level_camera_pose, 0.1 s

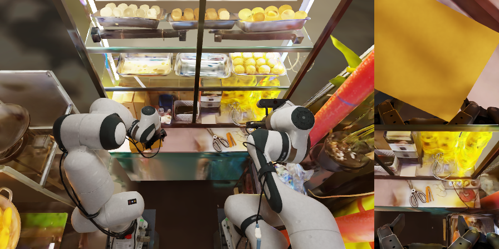R 334 805 517, -1 87 49, 100 1 0, 89. L -182 1173 612, 0 100 -1, 78 1 63, 89. Camera 1203, 1 84 55, 100 -1 0
R583701379499587549600501500089 L454793403500600499578501563089

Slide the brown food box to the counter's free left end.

L443793402500600500583500556089
